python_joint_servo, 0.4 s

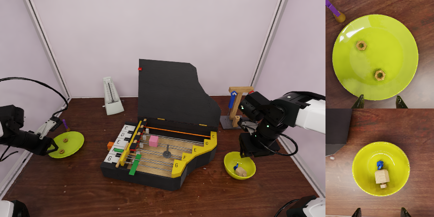R joints 28 70 58 -69 3 25, 200 -306 134, 17 2 -99, 5 -100 -1, 45. L joints 19 79 44 -32 20 39, 301 445 70, 46 -19 -87, -41 -91 -2, 39. Camera -163 -8 630, 78 -1 -62, -2 -100 -1
right.servo_j([0.489, 1.224, 1.019, -1.204, 0.057, 0.430])
right.gripper.move(0.045)
left.servo_j([0.323, 1.374, 0.773, -0.550, 0.341, 0.679])
left.gripper.move(0.039)

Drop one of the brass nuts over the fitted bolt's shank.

right.servo_j([0.490, 1.223, 1.021, -1.204, 0.057, 0.433])
left.servo_j([0.300, 1.456, 0.686, -0.343, 0.343, 0.640])
left.gripper.move(0.037)
